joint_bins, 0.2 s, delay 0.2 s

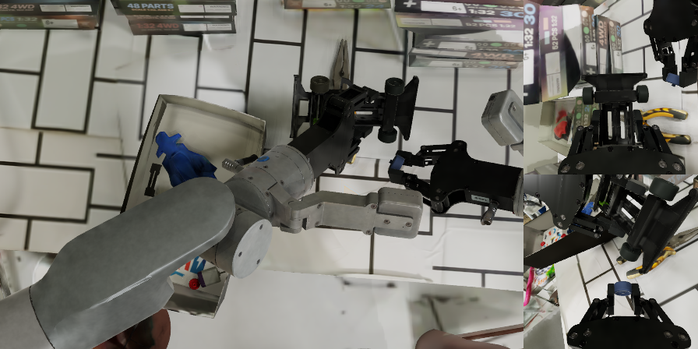R joints 11 51 -26 -87 45 22 49, 435 -173 73, 35 83 -44, 79 -51 -33, 20. L joints -56 22 78 -94 7 30 -27, 489 -122 134, 51 -65 -57, -67 12 -73, 38. Camera 271 10 1021, 18 -2 -98, -9 -100 0

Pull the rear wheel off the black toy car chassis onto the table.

137 125 121 144 109 100 137 0 103 127 157 129 173 98 128 0
